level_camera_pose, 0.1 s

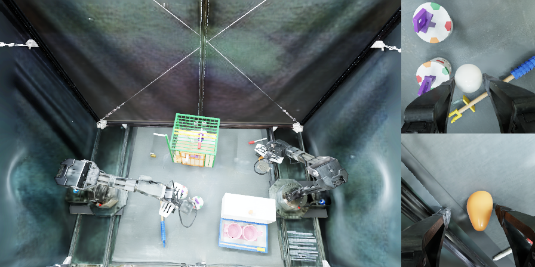R 386 1217 431, 0 100 0, -86 0 52, 57. L -92 1118 170, 24 97 -8, -44 3 -90, 37. Camera 1234, 2 90 44, 100 -2 0
R597804358500600500414500552057 L477779292524597492456503410037

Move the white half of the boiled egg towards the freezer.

R597804358500600499414500552058 L483778293524596489451502413032
